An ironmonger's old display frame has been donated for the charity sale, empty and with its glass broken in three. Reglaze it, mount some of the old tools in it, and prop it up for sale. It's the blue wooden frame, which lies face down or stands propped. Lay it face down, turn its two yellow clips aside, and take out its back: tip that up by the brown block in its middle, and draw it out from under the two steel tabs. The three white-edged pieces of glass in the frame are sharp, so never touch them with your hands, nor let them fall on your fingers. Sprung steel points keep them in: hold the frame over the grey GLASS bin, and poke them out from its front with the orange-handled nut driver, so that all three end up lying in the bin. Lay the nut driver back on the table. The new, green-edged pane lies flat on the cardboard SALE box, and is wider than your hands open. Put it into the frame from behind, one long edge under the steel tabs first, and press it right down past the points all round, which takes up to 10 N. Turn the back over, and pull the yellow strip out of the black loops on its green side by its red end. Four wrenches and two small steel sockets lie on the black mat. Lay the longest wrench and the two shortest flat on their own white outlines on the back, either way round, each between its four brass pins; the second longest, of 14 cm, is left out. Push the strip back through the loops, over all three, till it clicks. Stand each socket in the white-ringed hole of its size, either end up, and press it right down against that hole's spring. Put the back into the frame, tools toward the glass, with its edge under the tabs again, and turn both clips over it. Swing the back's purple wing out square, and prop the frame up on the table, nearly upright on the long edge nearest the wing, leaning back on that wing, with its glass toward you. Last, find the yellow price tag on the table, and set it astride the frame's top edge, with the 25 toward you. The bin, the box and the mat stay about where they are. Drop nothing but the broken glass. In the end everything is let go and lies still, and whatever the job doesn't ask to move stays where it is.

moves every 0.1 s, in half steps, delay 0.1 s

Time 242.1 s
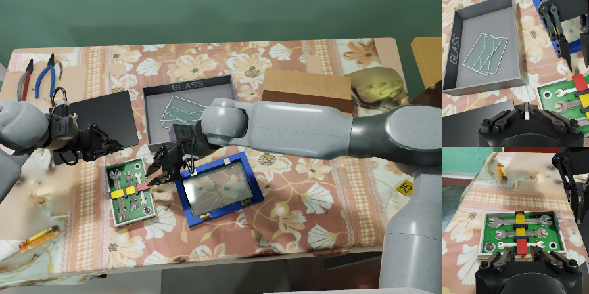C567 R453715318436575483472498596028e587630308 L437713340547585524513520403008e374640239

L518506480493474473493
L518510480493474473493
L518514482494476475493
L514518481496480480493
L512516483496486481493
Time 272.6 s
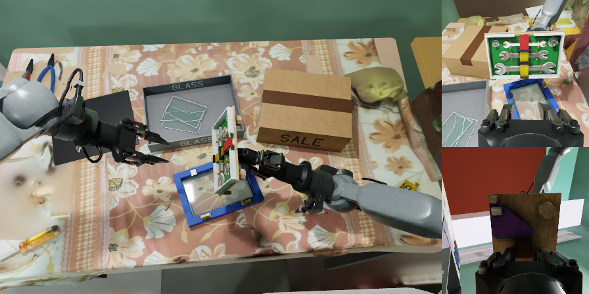C567 R508682325409466522536407502028e636650271 L472679324574568503504499400044e397580250

L482498500499500510500
L484498498499500508500
L484500498499500508500e501494492
L482500498499500508500
L488498501
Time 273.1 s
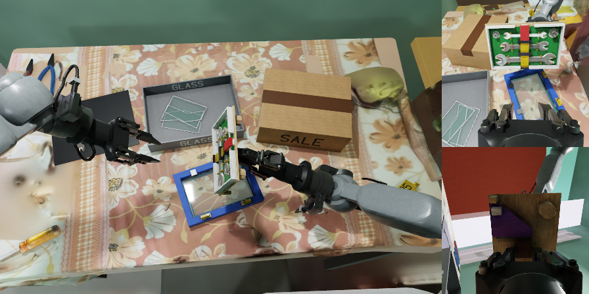C567 R508682325409466522536407502028e636650271 L468679324568573503505499400044e398577249

L492498501
hold
hold
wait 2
R494498497504498498490e497498506
R479496488513490495490e488494521
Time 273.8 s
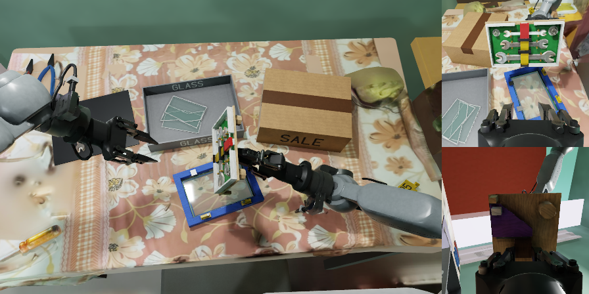C567 R508682325409465522536407501028e635650272 L466679324567574503505499400044e398577248

R456498474527480491490e472486543
R439502462540470486490e454478564
R430506453552460481490e438464578
R432516451561454476490e425448587
R442528454567450472490e413432588
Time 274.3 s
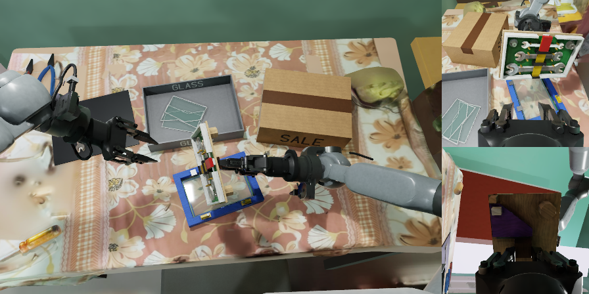C567 R497683316404475489527406479028e626644283 L466679324567574503505499400044e398577248

R460540462569446469490e406416581
R480550478570444463490e399404570
R504552500568446460490e398396554
R524546522564450460490e402396539
R536538540558456460490e411404523
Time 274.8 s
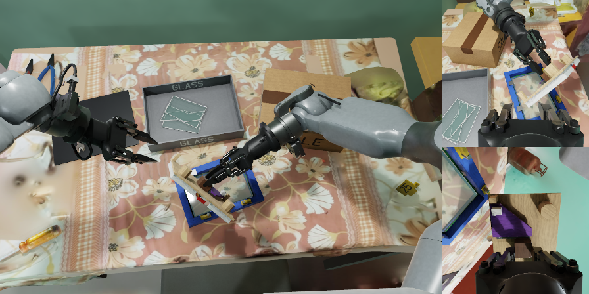C567 R494695309421523443522424439028e605624300 L466679324567574503505499400044e398577248

R539526550550466465490e422416512
R535514548537476473490e439434504
R525506533522486482490e462460502
R510504517509494491490e482484502
R501504506
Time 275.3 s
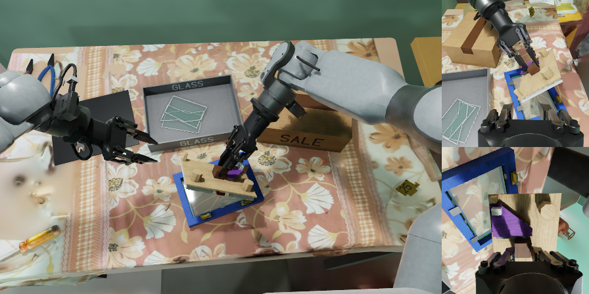C567 R502699318444558440522441422028e591608302 L466679324567574503505499400044e398577248

R502506504
R502506504
R502506504
R502506502
R502506502
R502506502
R502506502
R502506502
R502506502
R500504502
hold
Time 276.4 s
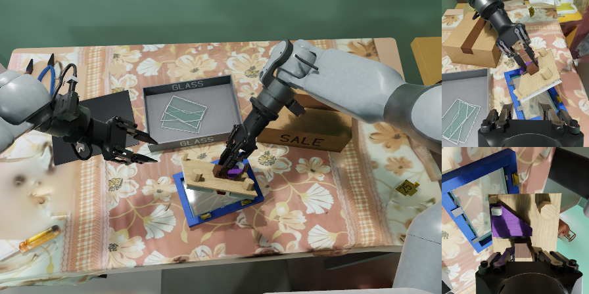C567 R503700318445559440522441422028e589607302 L466679324567574503505499400044e398577248

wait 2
R496510496509494495490e490490499
R489538487526482480490e464466498
R484560478545468468490e434438494
R486564483556460463490e417422486
R495552493555460467490e420426480
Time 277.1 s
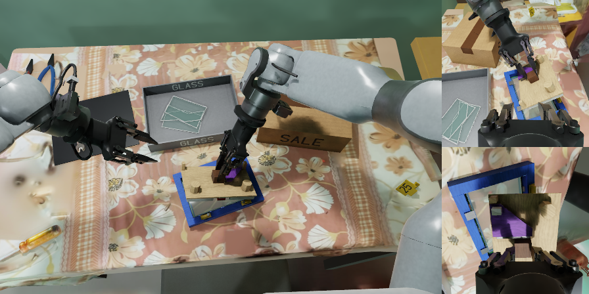C567 R501710318464579450525457413028e582601302 L466679324567574503505499400044e398577248

R500530498538470478490e441448482
R502510496515486489490e473474489
hold
R504500502
hold
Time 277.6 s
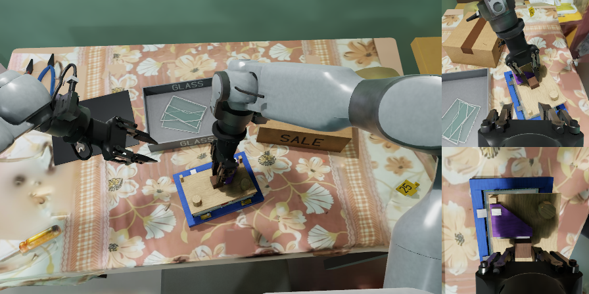C567 R501715318482592464535472411028e572592299 L466679324567574503505499400044e398577248

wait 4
R504508502500500502490
R506514503
R508514501498500504490e531528511
R504514498e533532513
R496512498
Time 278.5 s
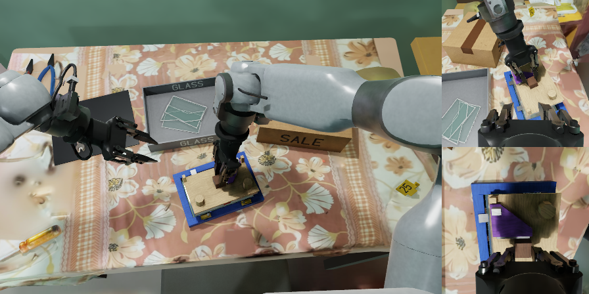C567 R503717318482592465536473411028e574594300 L466679324567574503505499400044e398577248

R494510499
R494508501
R494506499e519522508
R496506500e523526508
R496502498
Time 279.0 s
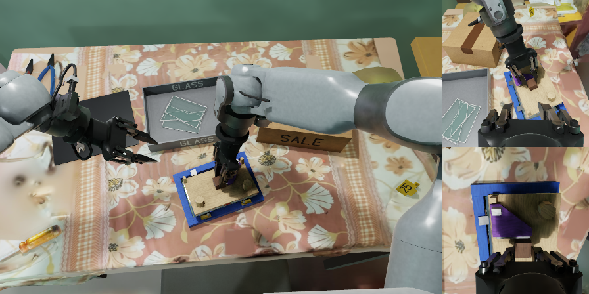C567 R503720319482592465536473411028e577598302 L466679324567574503505499400044e398577248

R502502498
R504502500
R504502500e520516502
R504506500500500498490e514516503
R500508498502502496490
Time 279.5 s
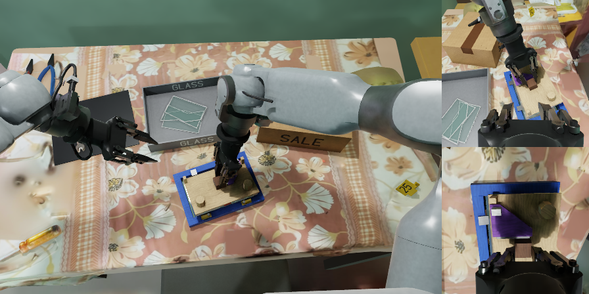C567 R503720319481591464536473411028e579601303 L466679324567574503505499400044e398577248

R500510500503502492490
R498510500503500492490
R498508502e495514506
R497504506e503518506
R495502510
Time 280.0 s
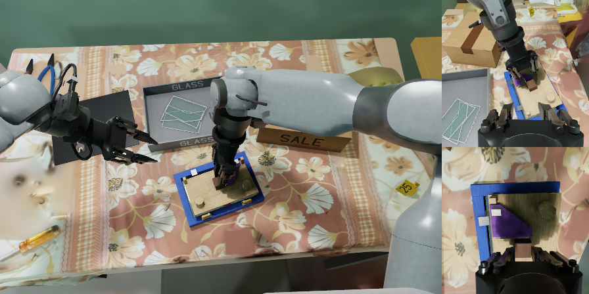C567 R503721319485593466535473410028e578602303 L466679324567574503505499400044e398577248

R495502512
R497502510
R497502510504500502490
R497506506512500505490
R498508504517500508490
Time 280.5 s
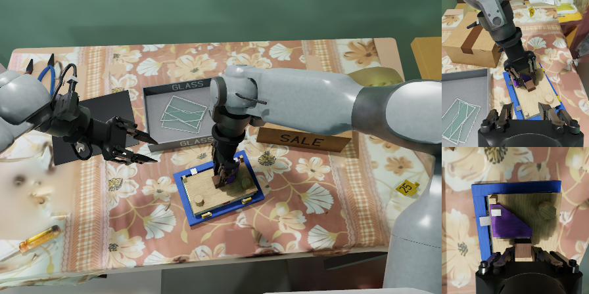C567 R502722320484593467534474410028e579603304 L466679324567574503505499400044e398577248

R502510498519500508490e543500490
R504510496520500506490e543500490
R504510496518500506490
R504510496516498506490
R505514494514500505490
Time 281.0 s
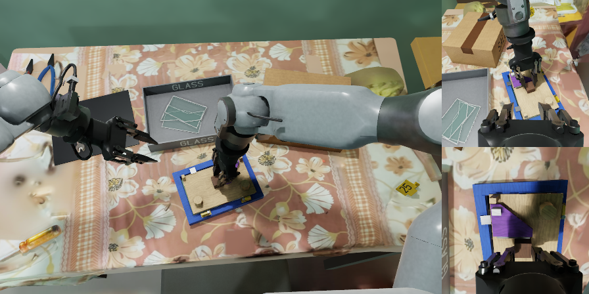C567 R501723320479596483535491407029e587602301 L466679324567574503505499400044e398577248

R505516494514500505490
R507516495510498503490e505486492
R507514493e492486497
R507514495
R507514495
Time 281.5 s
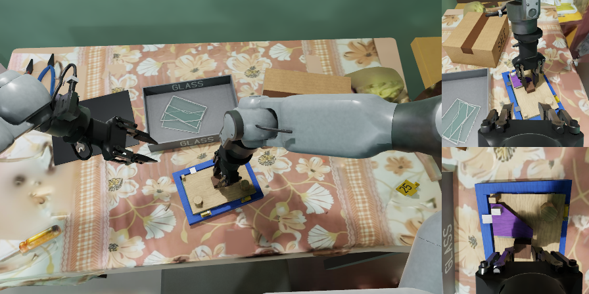C567 R501723321475596491535500406030e590600299 L466679324567574503505499400044e398577248

R507514495
R507514493
R507514493
R507514495
R507514495
R505510494490498495490
R504506496484498494490
R504502498481498492490
R502498500481498492490
R498496502482500494490
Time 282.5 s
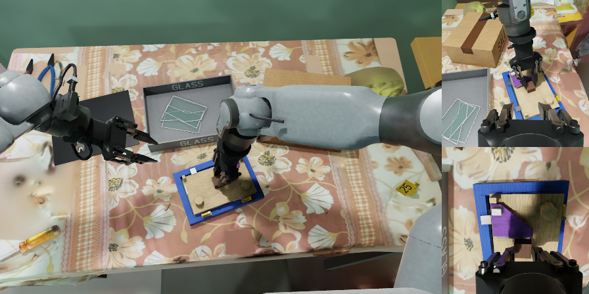C567 R502723320479596480537489408029e586601301 L466679324567574503505499400044e398577248

R498496502482500494490
R498496498483500492490
R496496498483502492490
R496498496490500495490
R496502498
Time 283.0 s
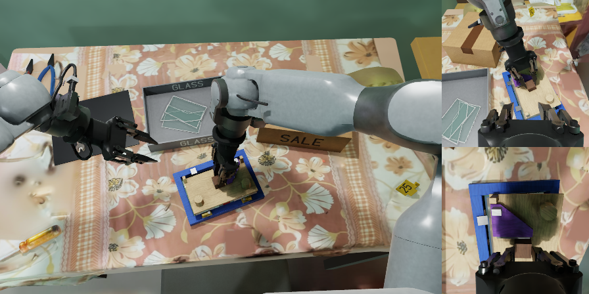C567 R502721320484593467535474410028e579602303 L466679324567574503505499400044e398577248

R496502496e508514505
Re510514503
R496500496
hold
hold
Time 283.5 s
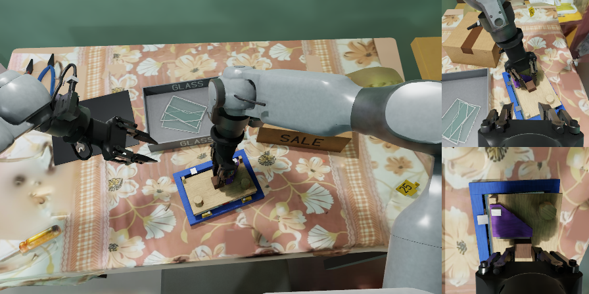C567 R502722319485593466536473410028e578604304 L466679324567574503505499400044e398577248

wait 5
R502502500
R502502500500498502490
R502504502500498504490
hold
R500502502
R498502504e510516503
R497500508e510518505
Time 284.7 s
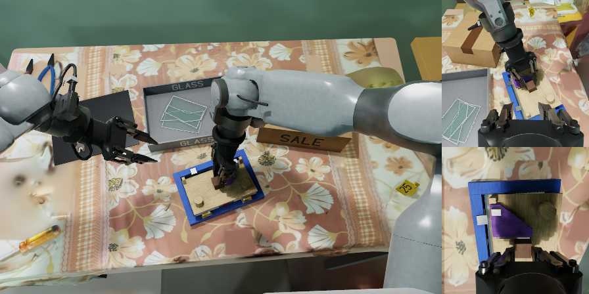C567 R502722319484593466537473411028e580605304 L466679324567574503505499400044e398577248

R495500508
R497500508
R497500508
R497500506
R495500506504500502490
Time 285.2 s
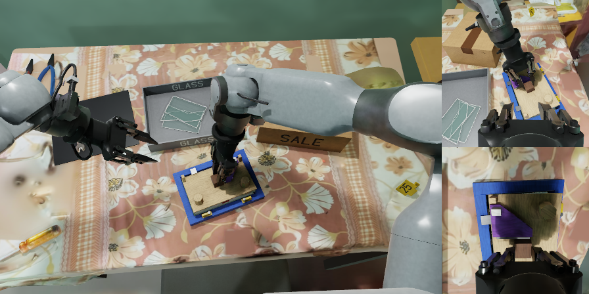C567 R501722321484592466536473411028e581607305 L466679324567574503505499400044e398577248

R498504502512500505490
R500506498518500506490
R504506498518500506490
R504506498517500508490
R502506498517500508490
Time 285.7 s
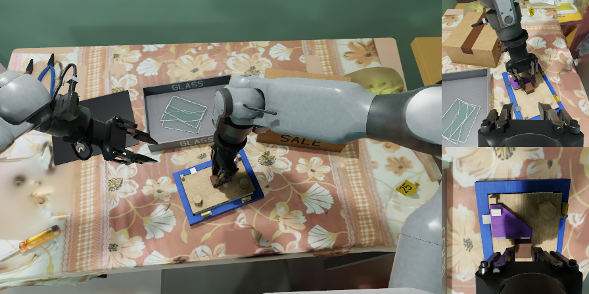C567 R501724321479595476537485408028e586606303 L466679324567574503505499400044e398577248

R504506498518500506490
R504508498516500506490
R504508498514500505490
R502506498508500503490e505484492
R502504498e494482495
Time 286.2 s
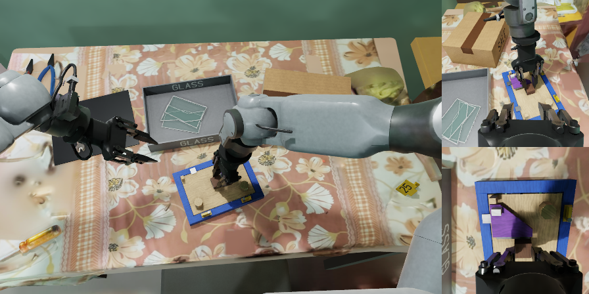C567 R501725321474596489538499407028e593606301 L466679324567574503505499400044e398577248

R504504500
R502504500
R502504500
R502504500
R502504500
R502504500
R502504500
R504504500
R502504500
R502504500500500500514
R502504500500500500511
R504504498500500500509
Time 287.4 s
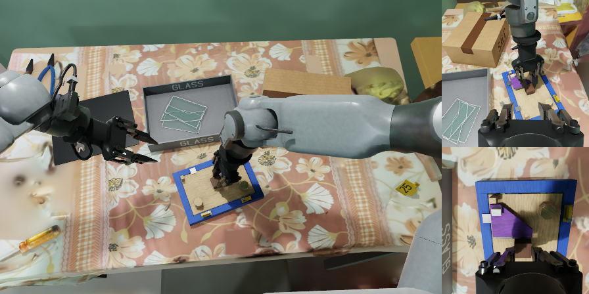C567 R501725321474596489538500407032e592604300 L466679324567574503505499400044e398577248

hold
hold
hold
hold
R502466496
R505432490
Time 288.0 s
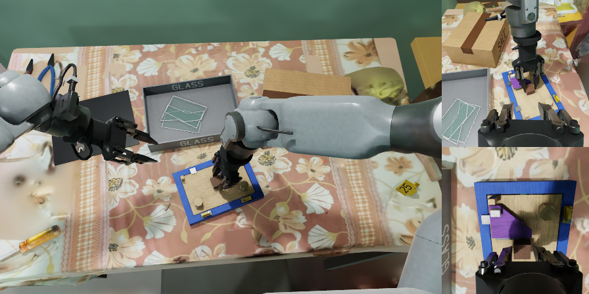C567 R502725320474596489538500408037e593603300 L466679324567574503505499400044e398577248

R500442496
R496474500e499478490
Re494490497
hold
hold
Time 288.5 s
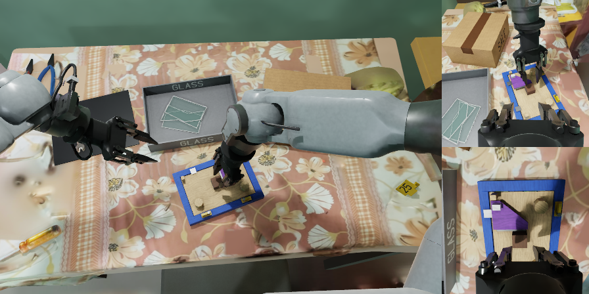C567 R502717319474596489538500407037e594598297 L466679324567574503505499400044e398577248

hold
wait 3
R495502469500500498463
R488506441500500498463
R486504440498498500474
R486502442498498500494e478474494
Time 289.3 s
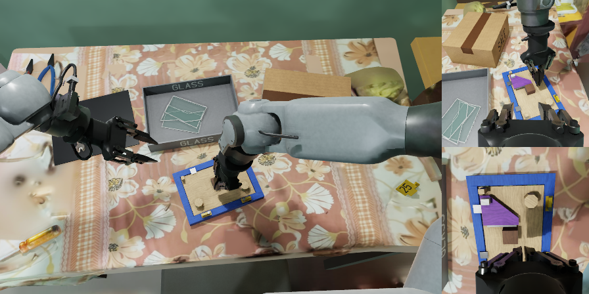C567 R501718313475596490537500407004e593597297 L466679324567574503505499400044e398577248

R484504436e469464493
R492504443
R492506443500498496500
R486506434e468476497
R484502438e462470494
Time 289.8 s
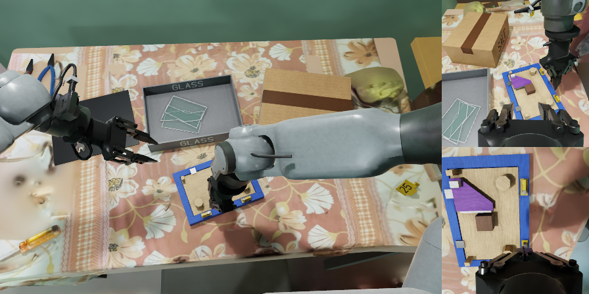C567 R497719299475596489536499407000e589593296 L466679324567574503505499400044e398577248

R495516465
R494530481
R495532485e471504509
R499526492e471498505
R501514508
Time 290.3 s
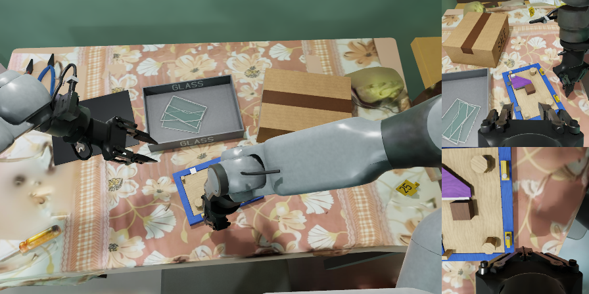C567 R495724292475596489538499407000e582591297 L466679324567574503505499400044e398577248

R497506512
R495504514
R492502515
R492502517
R490502517
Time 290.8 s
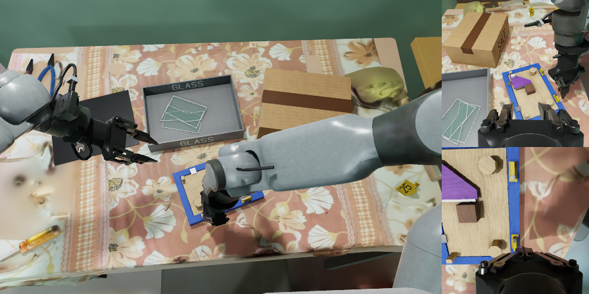C567 R494725295476596489537499407000e580591298 L466679324567574503505499400044e398577248

R492502515
R492502515
R496502518
R498500518
R504500519
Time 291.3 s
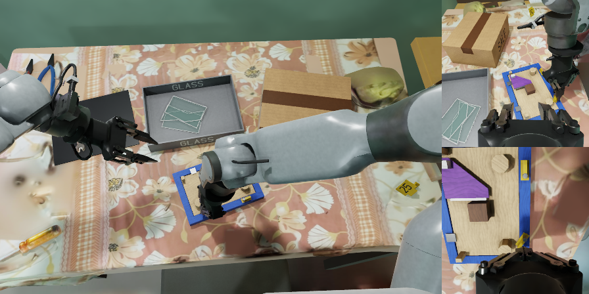C567 R492725299476596489538499407000e578591298 L466679324567574503505499400044e398577248

R506502519
R509502513
R507502509
R506500505
R504500502
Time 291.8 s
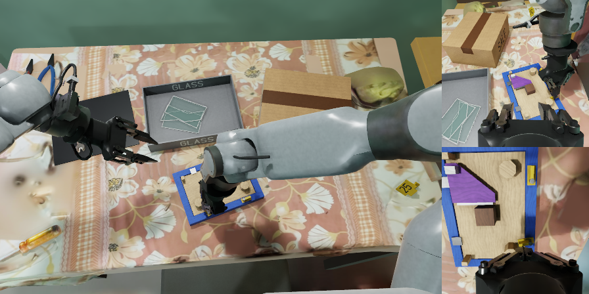C567 R493725302476596489538499407000e578591298 L466679324567574503505499400044e398577248

R494500495
R487500489
R493500469
R503500454
R514500455
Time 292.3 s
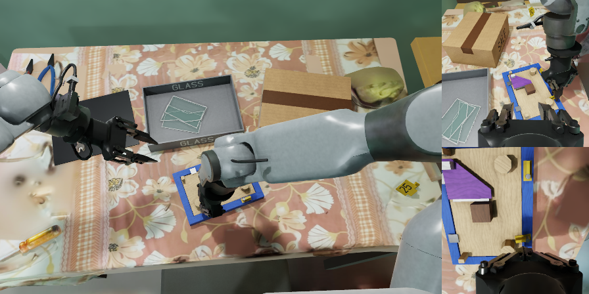C567 R492725298476596489537499407000e578591298 L466679324567574503505499400044e398577248

R519496466
R541496492
R561496516
R546498521
R546498521
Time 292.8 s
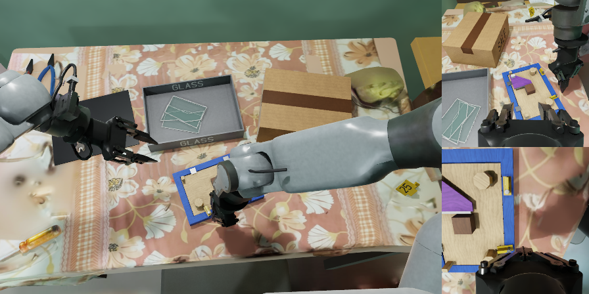C567 R501725295476596489538499408000e585589295 L466679324567574503505499400044e398577248

R556498522
R546498521e526486482
R544496520e526486482
R558496524
R546500521
